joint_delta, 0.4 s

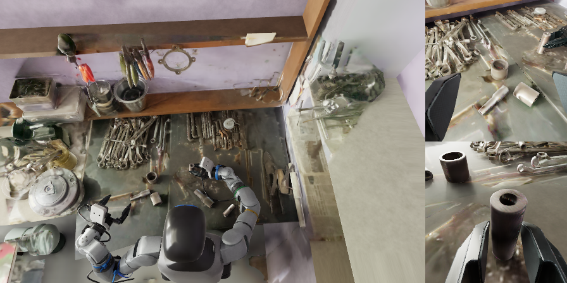R joints -64 -32 71 40 65 -12 42, 363 17 41, 27 92 -28, 96 -29 -1, 27. L joints 16 46 94 -44 -37 81 -79, 164 273 195, 89 -38 -27, -38 -92 3, 82. Camera -105 -47 1119, 49 -2 -87, -1 -100 2

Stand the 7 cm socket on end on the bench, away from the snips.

R506502507505491492500515
